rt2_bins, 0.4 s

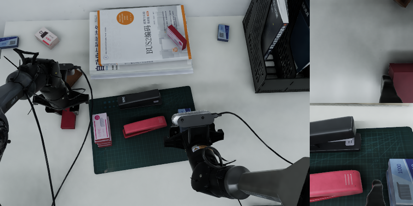R 260 -106 71, 76 10 -64, 10 -99 -4, 59. L 325 217 17, -1 -1 -100, -2 -100 1, 36. Camera -3 -10 854, 38 -2 -93, -3 -100 0

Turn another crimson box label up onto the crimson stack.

0 127 141 149 180 150 122 84 127 127 144 129 126 127 178
